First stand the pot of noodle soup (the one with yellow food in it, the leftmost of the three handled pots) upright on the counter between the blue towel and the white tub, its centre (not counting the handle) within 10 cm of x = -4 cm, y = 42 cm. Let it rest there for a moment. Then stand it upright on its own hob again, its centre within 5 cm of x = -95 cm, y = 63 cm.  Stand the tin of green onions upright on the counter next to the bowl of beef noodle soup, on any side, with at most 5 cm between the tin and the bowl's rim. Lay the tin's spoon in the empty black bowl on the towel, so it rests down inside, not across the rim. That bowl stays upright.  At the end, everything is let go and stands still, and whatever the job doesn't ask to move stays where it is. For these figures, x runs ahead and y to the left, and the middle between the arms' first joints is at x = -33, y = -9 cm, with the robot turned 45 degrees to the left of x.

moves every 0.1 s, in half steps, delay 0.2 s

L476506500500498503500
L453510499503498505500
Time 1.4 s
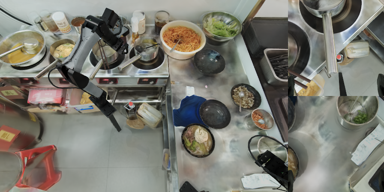C565 R630666253533588534574499432098 L466667405529590534575501434098

L429516497505498510500
L419512493508500509500
L417510492509502511500
L420512492509506511500
L421514490506508511500
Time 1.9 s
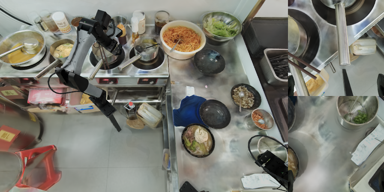C565 R630666253533588534574499432098 L454670406522591536580505440098

L423516492506510511500
L451510492506512508500
L454510492506512508494
L444510494508510507494
L427514496509508508500
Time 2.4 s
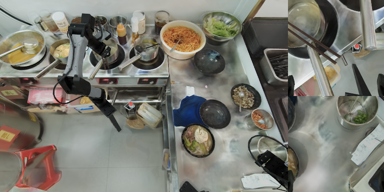C565 R630666253533588534574499432098 L437673405514591539581512443097

L454508498509512505500
L456508499509514508500
L448508500509512508500
L430512498511508509500
L455508501509510508500
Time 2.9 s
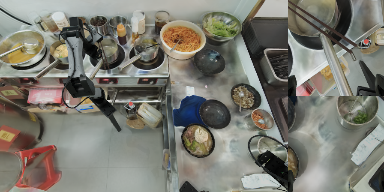C565 R630666253533588534574499432098 L423676404508591541582517446093

L455508501509512508500
L445510500509510508500
L429514500511508509500
L455512503508512507500
L456514505506512505494
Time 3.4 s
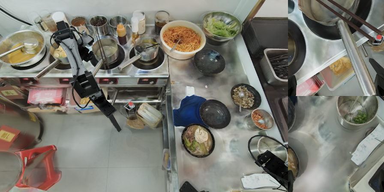C565 R630666253533588534574499432098 L408679403500590544583525449093

L445514506508510507494
L428518504508506509500
L454514505506510505500
L454514505506510505500
L442514506509508508500
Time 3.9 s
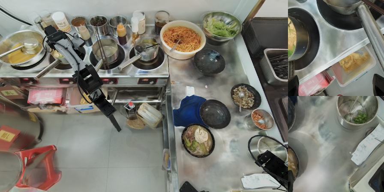C565 R630666253533588534574499432098 L394682403494588546582531452088

L427518505508506509500
L453516502506508505500
L452516504506508505500
L442514506509506508500
L427518505508504509500
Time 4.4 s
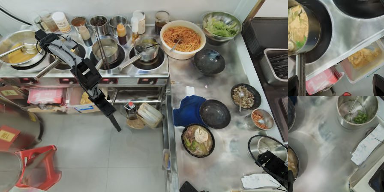C565 R630666253533588534574499432098 L381685402489587548581536453088

L452514504506506505500
L452516504506506505494
L441514507509506508494
L425520507509504508500
L449514507506504505500
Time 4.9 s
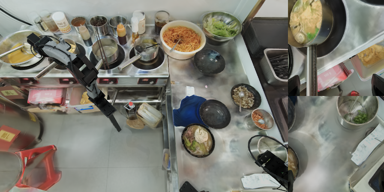C565 R630666253533588534574499432098 L367688402482585550579543456084

L451516511508504507500
L442516519509504511500
L430530517508502509500
L454526511507504504500
L463534516506504502500
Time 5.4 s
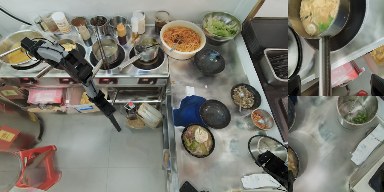C565 R630666253533588534574499432098 L353694404476582552577548459083

L466536521507506504500
L468550522504504501500
L477550517
L487534512
L491526513
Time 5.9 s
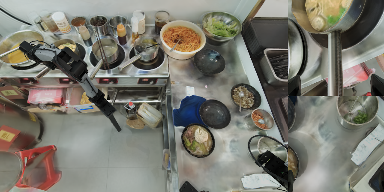C565 R630666253533588534574499432098 L343701407473580554575552460083

L494526513
L495528515
L500528513
L501524511
L501522511
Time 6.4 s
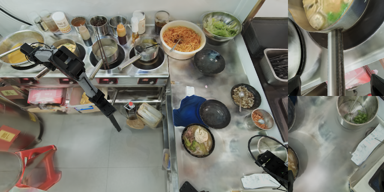C565 R630666253533588534574499432098 L340706408472580554575553461083

L501522514
L501522514
L505518512
L506514511
L508510509
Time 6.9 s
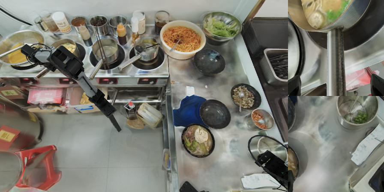C565 R630666253533588534574499432098 L339709409472580554575553461083

L508510509
L508510509
L508508509
L506506508
L505504507
L503502505
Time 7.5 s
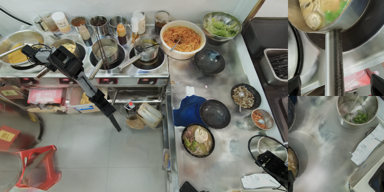C565 R630666253533588534574499432098 L339710410473580554575552460083

L503500503
hold
hold
hold
hold
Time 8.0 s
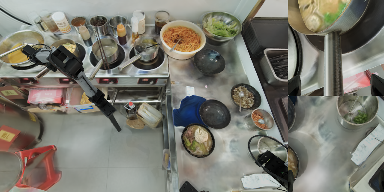C565 R630666253533588534574499432098 L340710410474580554575552460083

L492514509502500501495
L484530518502500501495
L482550527498498499495
L482558530
L486542519
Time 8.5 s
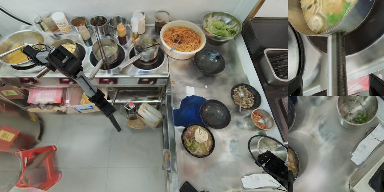C565 R630666253533588534574499432098 L338712412473578556574554461078

L483536514
L480528514
L478528516
L481520513
L480512511
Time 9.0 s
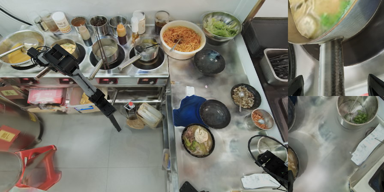C565 R630666253533588534574499432098 L336722417475579556576552460076

L477504512500496506500
L477502512500496506500
L477502512499496507500
L477500512499498507500
L477500512498498506500
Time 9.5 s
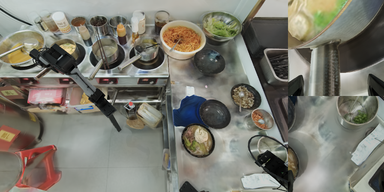C565 R630666253533588534574499432098 L334728419476580555577551461076

L475496510498498506500
L477490509499496507500
L479484506501496508500
L480486504499496507500
L483488504499498507500
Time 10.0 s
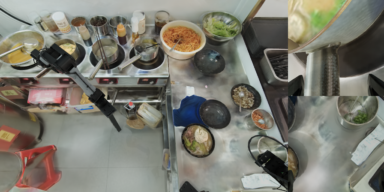C565 R630666253533588534574499432098 L334730421476580555577550460076

L485488503499498507500
L486488504
L489490504
L493492502
L497498500
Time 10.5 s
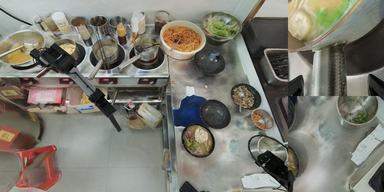C565 R630666253533588534574499432098 L332730421474580555576552461076

hold
hold
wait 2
L500500500500500500460
L500500500500500500460
L500500500500500500460
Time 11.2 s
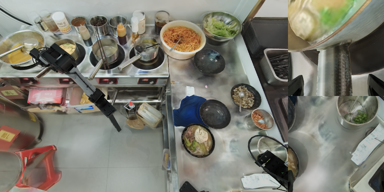C565 R630666253533588534574499432098 L331729421473579555575553461065

L500500500500500500464
L500500500500500497470
L500500500500500497470
L500500500500500500470
hold
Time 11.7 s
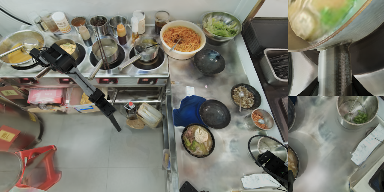C565 R630666253533588534574499432098 L331729421472579555575553461031

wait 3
L511474509511508494490
L520450520522516487490
L526418528533524483490
L534390540543530481490
L530348545543526487490
L522352551545522494490
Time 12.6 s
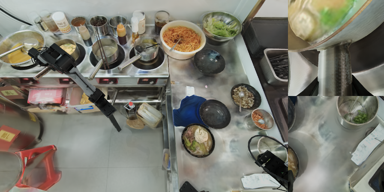C565 R630666253533588534574499432098 L333728420479581554577548459031

L510360556547518501490
L503366561550516506490
L503366561550516506490
L503368561550516506490
L503368561550516506490
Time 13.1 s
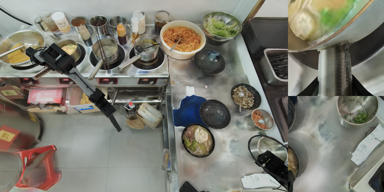C565 R630666253533588534574499432098 L336726418487585552580540455032

L503322561551516505490
L510328559550516503490
L516350558550516503490
L525330551547518501490
L532348546544518498490
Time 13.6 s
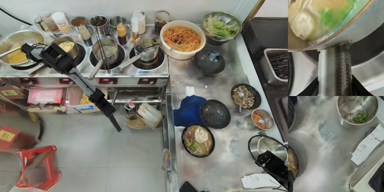C565 R630666253533588534574499432098 L333718420484583553579543456032

L528360548547518501490
L525332548547518504490
L530340545544518501490
L528352548546518502490
L542332549547520504490
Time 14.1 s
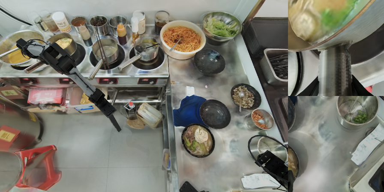C565 R630666253533588534574499432098 L332710420485584553579542456031

L550350543544520498490
L547366543545520499490
L556336545546520502490
L557344544544520501490
L550354546547520504490
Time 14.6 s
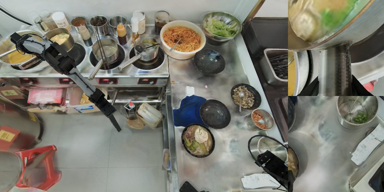C565 R630666253533588534574499432098 L332700420485583553579542456032

L571366546550524503490
L577380542545524499490
L604380539544528498490
L602392541542528494490
L622400539541532493490
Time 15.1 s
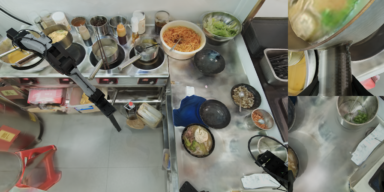C565 R630666253533588534574499432098 L333692420483582555578545457032

L611414540540532490490
L625424536539534489490
L636430532539536489490
L650434528538536490490
L626432535539534491490
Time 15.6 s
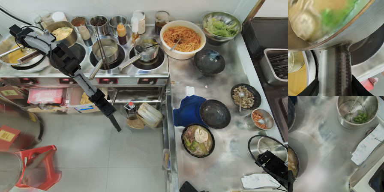C565 R630666253533588534574499432098 L344686419486581557575546453032

L602430538540530490490
L605438535540528487490
L623446526536530486490
L644452523534532485490
L632450527536532483490
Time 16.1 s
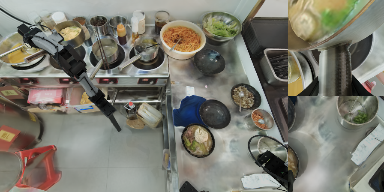C565 R630666253533588534574499432098 L357684419489580559570549448032

L634450528535532480490
L634452525535532480490
L645458519531532479490
L628460520531530479490
L628464520530528478490
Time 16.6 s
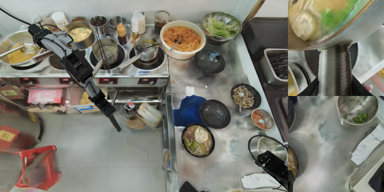C565 R630666253533588534574499432098 L373683418493579560564550441032

L632468516527528475490
L640474512525528474490
L622472515525526474490
L623476511523524473490
L625478508521524473490
